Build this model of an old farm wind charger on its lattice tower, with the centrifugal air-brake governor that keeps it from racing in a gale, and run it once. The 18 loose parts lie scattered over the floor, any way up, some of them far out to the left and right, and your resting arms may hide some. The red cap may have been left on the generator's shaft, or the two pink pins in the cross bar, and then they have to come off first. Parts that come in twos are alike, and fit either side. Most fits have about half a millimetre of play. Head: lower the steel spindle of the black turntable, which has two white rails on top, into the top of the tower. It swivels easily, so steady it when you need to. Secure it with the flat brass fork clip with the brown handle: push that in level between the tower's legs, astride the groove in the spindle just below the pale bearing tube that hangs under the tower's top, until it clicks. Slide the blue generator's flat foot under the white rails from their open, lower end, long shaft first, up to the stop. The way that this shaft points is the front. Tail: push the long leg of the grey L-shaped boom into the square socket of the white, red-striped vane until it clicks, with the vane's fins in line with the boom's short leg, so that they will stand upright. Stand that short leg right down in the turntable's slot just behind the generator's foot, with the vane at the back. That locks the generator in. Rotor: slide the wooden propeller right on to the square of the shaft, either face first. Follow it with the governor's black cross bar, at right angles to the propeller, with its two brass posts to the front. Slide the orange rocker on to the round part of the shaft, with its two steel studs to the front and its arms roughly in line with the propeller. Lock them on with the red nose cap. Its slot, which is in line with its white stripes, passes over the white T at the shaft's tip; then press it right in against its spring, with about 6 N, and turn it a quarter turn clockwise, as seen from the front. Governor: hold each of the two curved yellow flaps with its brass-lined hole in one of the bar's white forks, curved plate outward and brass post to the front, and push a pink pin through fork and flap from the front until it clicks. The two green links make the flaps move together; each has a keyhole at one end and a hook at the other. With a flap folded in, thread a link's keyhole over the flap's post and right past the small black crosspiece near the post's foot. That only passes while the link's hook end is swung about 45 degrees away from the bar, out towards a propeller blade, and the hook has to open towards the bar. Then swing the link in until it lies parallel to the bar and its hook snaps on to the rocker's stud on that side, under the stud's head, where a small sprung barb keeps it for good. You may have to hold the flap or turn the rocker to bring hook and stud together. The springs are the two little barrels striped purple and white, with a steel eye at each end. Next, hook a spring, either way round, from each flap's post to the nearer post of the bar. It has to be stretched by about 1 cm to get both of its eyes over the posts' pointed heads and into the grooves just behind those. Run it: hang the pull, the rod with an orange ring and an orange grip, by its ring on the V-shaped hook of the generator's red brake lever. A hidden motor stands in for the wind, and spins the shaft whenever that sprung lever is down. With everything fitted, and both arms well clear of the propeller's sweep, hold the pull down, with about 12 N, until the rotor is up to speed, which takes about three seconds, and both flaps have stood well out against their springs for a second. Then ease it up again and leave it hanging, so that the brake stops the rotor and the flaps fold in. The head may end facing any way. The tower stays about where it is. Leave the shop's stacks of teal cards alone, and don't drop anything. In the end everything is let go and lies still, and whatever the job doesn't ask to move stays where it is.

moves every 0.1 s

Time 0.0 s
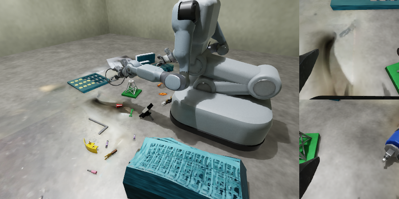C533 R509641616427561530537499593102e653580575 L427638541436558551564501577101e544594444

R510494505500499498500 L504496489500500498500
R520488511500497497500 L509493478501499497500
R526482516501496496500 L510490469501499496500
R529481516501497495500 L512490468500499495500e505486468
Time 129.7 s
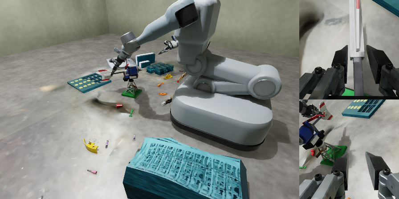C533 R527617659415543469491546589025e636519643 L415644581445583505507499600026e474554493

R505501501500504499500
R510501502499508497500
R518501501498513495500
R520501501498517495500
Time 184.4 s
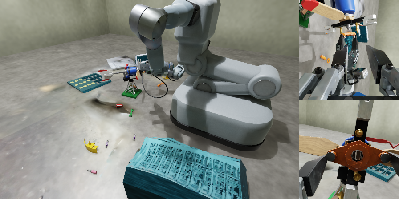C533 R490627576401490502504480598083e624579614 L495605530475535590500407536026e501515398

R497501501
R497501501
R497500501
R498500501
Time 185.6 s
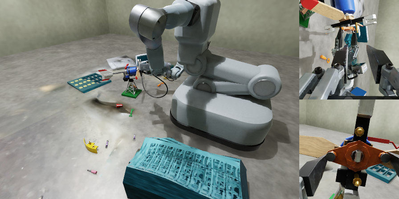C533 R485627576401490502504480598083e621581613 L495605530475535590500407536026e501515398

R493501501
R493502501e499505494
R493502501e499505493
R497502501
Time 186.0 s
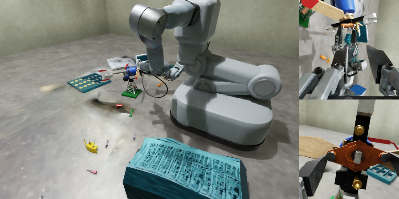C533 R483627576401490502504480598083e620582611 L495605530475535590500407536026e501515398

R500500500
R500500500
R501500500
hold
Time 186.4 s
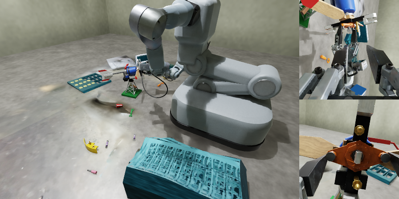C533 R483627576401490502504480598083e621582611 L495605530475535590500407536026e501515398

hold
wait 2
R500499501500500501514
R500499501500500501510
R500500500500500500508
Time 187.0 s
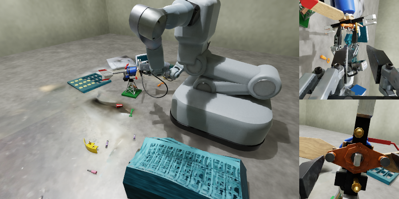C533 R483627576401490502504480598091e621582611 L495605530475535590500407536026e501515398

hold
hold
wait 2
L492507499496499498500
L485513498492499497500
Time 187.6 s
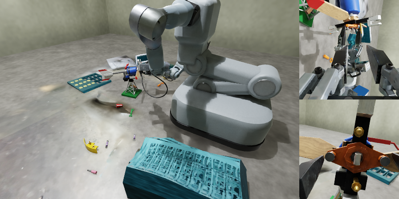C533 R483627576401490502504480598092e621582611 L493608529475540588497409540026e501515398

L476516498489498498500
L472519497487497497500
L479512500490498498500
L477512501490498499518
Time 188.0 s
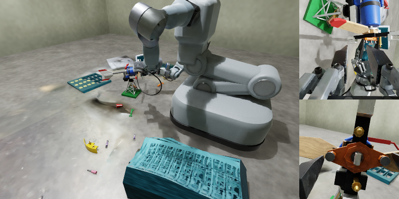C533 R483627576401490502504480598092e621582611 L485614528474554580493416554026e501515398

L474519498487498497518
L477513500491498498512
L475513500490498499500
L474520497487498497500
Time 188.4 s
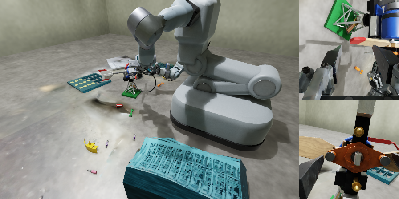C533 R483627576401490502504480598092e621582611 L476624526476570567486429569043e498521400

L475513500491498499500
L476516499490498499500
L476523497488497497500
L474519500490497498500
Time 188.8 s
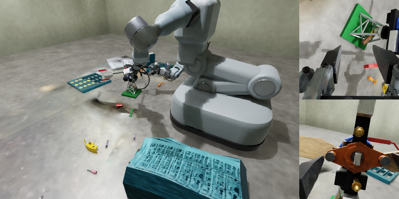C533 R483627576401490502504480598092e621582611 L468632525477581554481442579043e494529405

L475522499490498498500
L475526498489498498500
L474527497488497498500
L475527497489497498500e490528522
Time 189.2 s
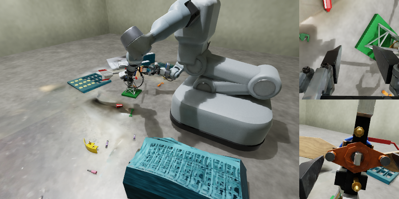C533 R483627576401490502504480598092e621582611 L459643524478589539477456587043e488538413

Re503502496 L475528498489498498500e491528524
Re504502496 L476531496489497497500
L484519498494498499500
L483518497493498499500
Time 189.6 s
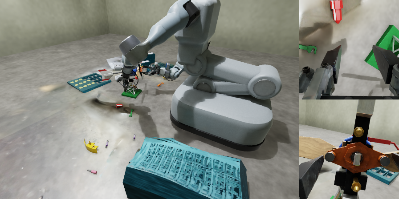C533 R483627576401490502504480598092e621582610 L452652524480594527474468591043e485547422

L482527495490498498500
L477530498489497498500
L484519495493498498500
L484518497493498499500
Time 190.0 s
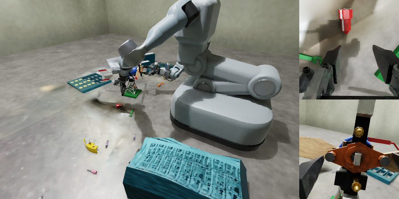C533 R483627576401490502504480598092e622582610 L446662523483597515470481594043e482553432

L483522495491498498500
L485523498492499498500
L484518495493498499500
L488513495495498499500
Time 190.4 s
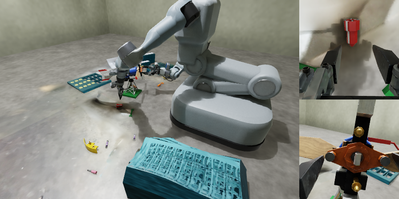C533 R483627576401490502504480598092e622582610 L441670522485599505468491594043e479557441

L491510498496499499500e501509512
L492509497496499499500e501508511
L495509499
L495508497497499500500
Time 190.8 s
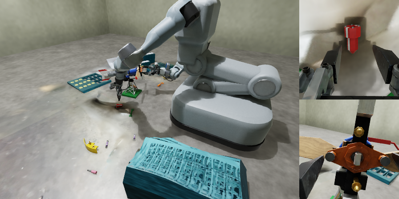C533 R483627576401490502504480598092e622582610 L438673522486599500467495594043e479560446

L495507497497499500500
L495506499498500499500
L494506497497499499500
L495504498
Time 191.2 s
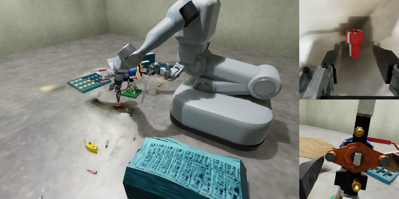C533 R483627576401490502504480598092e622582610 L437676521487599497467499594043e479561449

L498502500
Re503502496 L498500498
Re503502496
hold
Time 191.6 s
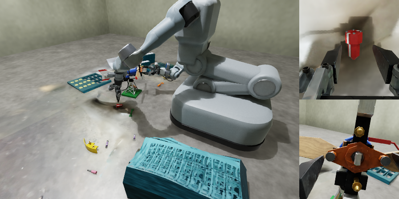C533 R483627576401490502504480598092e622582609 L436676521487599496466499594043e479562450

hold
hold
L499511499
L498519498
L501520498
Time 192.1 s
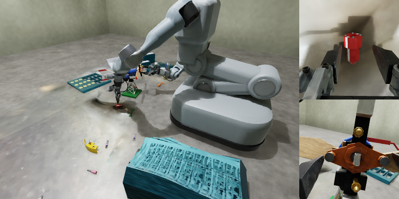C533 R483627576401490502505480598092e622582609 L435680521487599496466499594043e479563452

L501518497
L500515499
L501513499
L501511499
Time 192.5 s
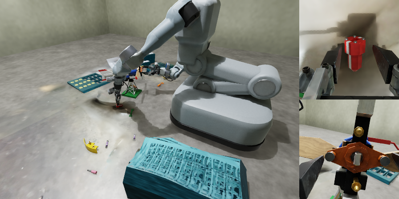C533 R483627576401490502504480598092e623582609 L435685521487599496466499594043e480565454

L501510500
L501510500
L502507500
L502506499
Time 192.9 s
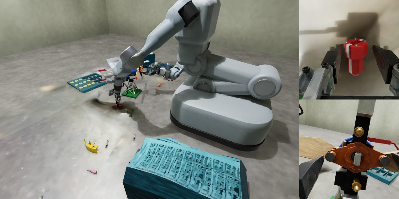C533 R483627576401490502504480598092e623583609 L435688520487599496466500594043e480566456

L501506500
L502506500
L502505500
L502503501500500500460
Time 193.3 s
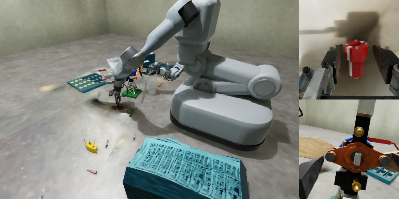C533 R483627576401490502504480598092e623583609 L434689520487599496466500594037e481566456

L502502501500500500460
L502502501500500500469
L502502501500500500471
L502502500500500500471
L502502500500500500471
L502502500
L502502500
L502502500
L502502500
L502502500
L502502500
L502502500
L502502500
R512501500 L502489500
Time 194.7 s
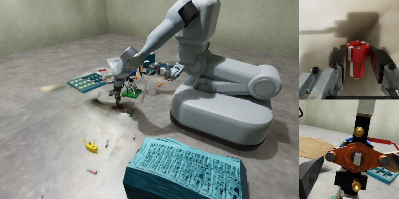C533 R483627576401490502504480598092e623582609 L435689520487599496466500594030e481566455

R525502500 L501477501
R526502499496499496500 L503470494504501500490
R520499496493498492500 L507468488507501501490
R516493494493497492500 L512471480507501500490
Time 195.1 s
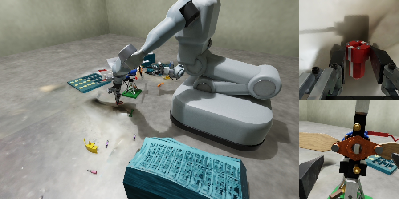C533 R492628575400497501502485599092e629577613 L436678515487599500466495594030e481560443

R513492492492497492460 L518475483508501500490
R510492493492497492460 L517475483509501500490
R509491492492497492460 L518476479508501500490
R506494496495498495473e510490504 L511484489505501500490e512489473
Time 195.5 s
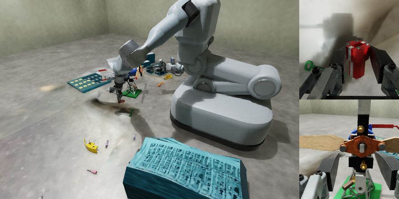C533 R496626573400509497497496600047e634570619 L442669507486599511467485593030e485551426

R506493495495498495485e510490504 L512484490505501500490e513488474
R507495497493499492494 L516479486508501500490
R508491495493498492500 L516475475508500500490
R505493496496498495500 L512485487505501500490
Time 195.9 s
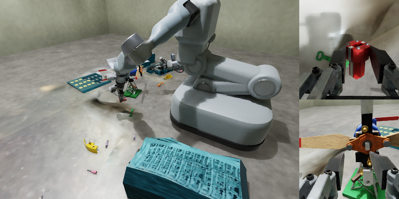C533 R499624571402518494494505600037e637565621 L447662500486597520467477592030e490542414

R505493496495498495500 L514484492506501500490
R507494496493498492500 L519477491510501500490
R507491495493497492500 L520473482510501501490
R507489494492497491500 L525474491512501500490
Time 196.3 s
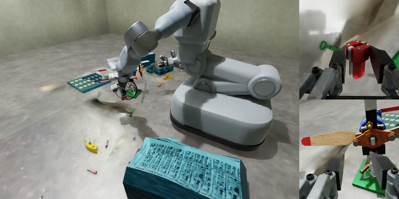C533 R501623569405527489492514599037e638560625 L452654496486594531468466589030e495532405

R508490494491497490500 L529474499514501500490
R507489495493497493500 L526480500511501500490
R507490496493497492500 L528481502511502499490
R509491495491497490500 L529478508514502500490
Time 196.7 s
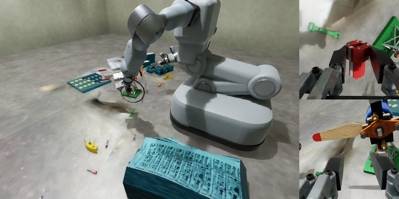C533 R506621566411541480492530595037e639552630 L463643497486585551470447579030e500517399

R505489496493498493500 L524483504511501500490
R506490495493498492500 L526485505511501499490
R509491494492497490500 L527480509514501500490
R506490497494497493500 L524484506511501499490
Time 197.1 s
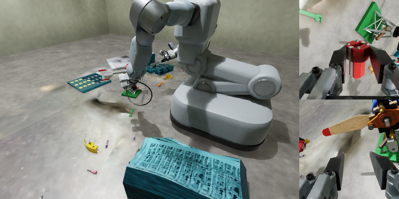C533 R509618564418549471493542591037e640546633 L472636500486574566471433569030e502509397

R505491496493498493500 L525484506511501499490
R508492495491497490500 L526479509514501500490
R506491497494497492500 L524485505510501499490
R505491498494498493500 L524486507510501500490
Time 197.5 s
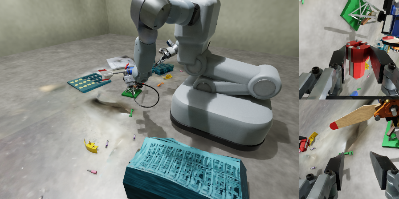C533 R512616562425555463495551586037e639541636 L480629502487563576472424558030e503506397

R508492495492498490500 L526480512514501500490
R506492497494498492500 L524486509511500499490
R505491497494498493500 L521489513511500499490
R508493496492497491500 L524486521513501500490
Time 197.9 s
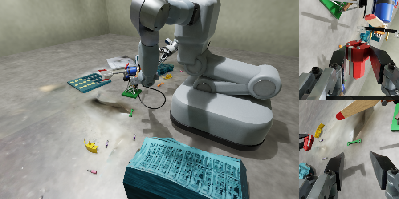C533 R516613558436560453501563578037e639538637 L490621509487546588473413542030e502509397

R506492498493497493500 L522489519511501500490
R504494500494498493500 L518493522510501500490
R506495499494498491500e499500500 L516495529510500500490
R506494499494498491500 L516496532510500500490
